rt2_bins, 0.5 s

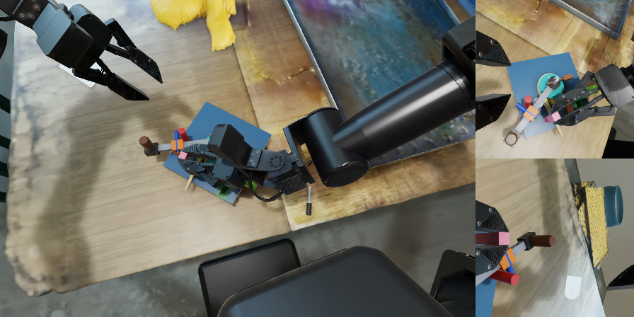R 383 106 142, 48 72 -51, 83 -55 0, 16. L 498 133 274, -13 -45 -88, -50 80 -33, 37. Camera 170 38 709, 31 -8 -95, -25 -97 0

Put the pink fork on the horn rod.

0 128 128 127 128 128 128 255 128 128 128 128 128 128 163
